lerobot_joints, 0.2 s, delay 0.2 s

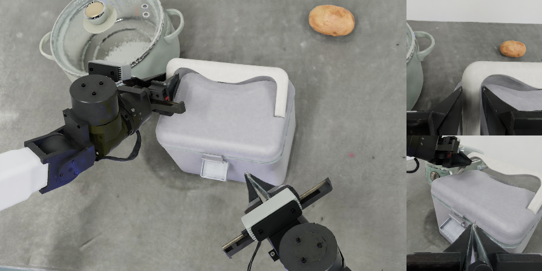R joints 48 48 17 18 9 0, 241 -85 184, 76 60 -25, 62 -78 0, 0. L joints -34 91 53 13 -11 -17, 417 71 177, 83 -34 -44, -27 -94 21, 19. Camera 15 -194 818, 41 26 -88, 14 -96 -22
{"right_j1.pos": 47.9, "right_j2.pos": 48.4, "right_j3.pos": 17.3, "right_j4.pos": 18.0, "right_j5.pos": 9.0, "right_j6.pos": 0.4, "right_grip.pos": 0, "left_j1.pos": -33.6, "left_j2.pos": 91.2, "left_j3.pos": 53.0, "left_j4.pos": 13.4, "left_j5.pos": -11.0, "left_j6.pos": -16.7, "left_grip.pos": 22}

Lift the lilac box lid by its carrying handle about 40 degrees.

{"right_j1.pos": 47.0, "right_j2.pos": 50.2, "right_j3.pos": 16.8, "right_j4.pos": 21.2, "right_j5.pos": 8.1, "right_j6.pos": -0.1, "right_grip.pos": 0, "left_j1.pos": -30.4, "left_j2.pos": 98.7, "left_j3.pos": 80.5, "left_j4.pos": -23.8, "left_j5.pos": -4.3, "left_j6.pos": -22.2, "left_grip.pos": 0}
